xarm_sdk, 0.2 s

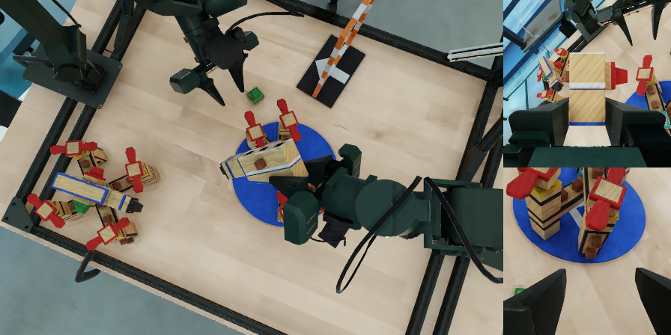R -57 -112 121, 45 60 -66, 88 -44 20, 48. L 82 45 265, -1 -87 -50, -74 34 -58, 31. Camera 158 31 766, -14 -7 -99, -38 93 -1
right.set_servo_cartesian([-57.1, -111.8, 121.0, 162.8, -46.2, 76.2])
right.set_gripper_position(513)
left.set_servo_cartesian([82.5, 44.7, 265.4, -130.4, -39.9, -151.9])
left.set_gripper_position(335)

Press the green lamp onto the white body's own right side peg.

right.set_servo_cartesian([-109.6, -107.6, 79.0, 175.8, -45.7, 65.8])
right.set_gripper_position(526)
left.set_servo_cartesian([82.5, 44.7, 265.2, -130.5, -40.0, -151.9])
left.set_gripper_position(221)
